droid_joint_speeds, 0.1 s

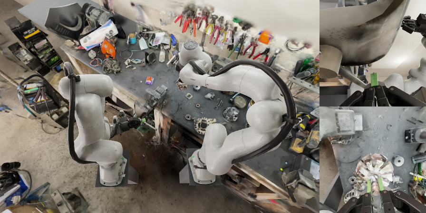R joints 82 -29 -61 -134 -34 119 -15, 476 -187 283, 11 -4 -99, 82 -55 12, 16. L joints -6 30 17 -166 -94 77 95, 256 92 123, 28 -96 5, 15 10 98, 0. Camera -198 -9 1207, 46 -1 -89, -2 -100 0

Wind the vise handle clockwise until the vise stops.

[-0.09, -0.08, -0.23, -0.09, -0.23, 0.20, -0.51, 1.00, 0.00, 0.00, -0.02, 0.00, -0.02, 0.00, 0.00, 1.00]
